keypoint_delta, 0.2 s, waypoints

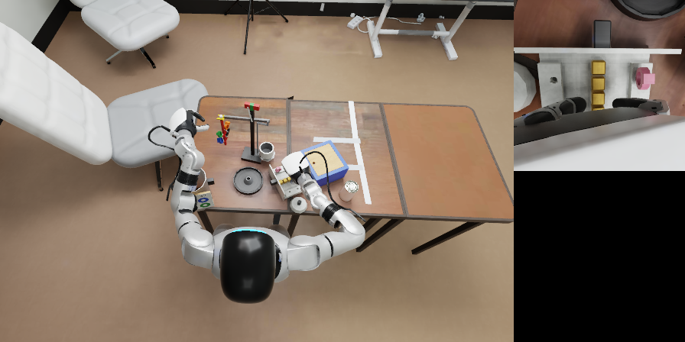R 139 1022 546, -11 99 8, -40 -12 91, 29, tips -20 113 170, -21 154 174, -20 111 95, -39 113 88, -57 125 83. L -192 840 675, 62 64 45, -55 -5 83, 20, tips 5 119 168, 5 151 171, 13 112 98, 34 115 95, 53 125 92. Camera 1067, 0 87 49, 100 0 0

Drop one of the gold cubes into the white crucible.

R498503499501500506505501498l500500500 L500500500497500505503500495t500501500i500499500
